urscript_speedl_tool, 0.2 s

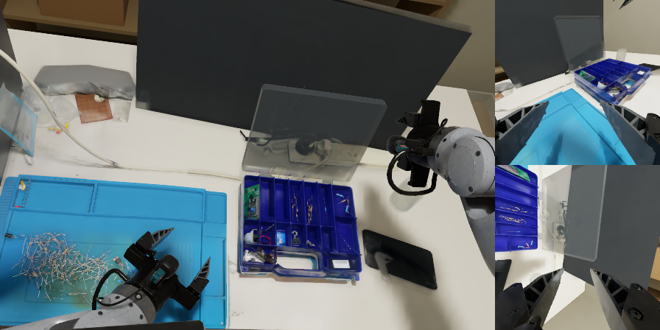R 397 600 502, -6 68 73, -7 -73 68, 41. L 49 784 331, 48 35 80, 83 12 -55, 82. Camera 893, 17 82 55, 98 -20 0

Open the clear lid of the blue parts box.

halt
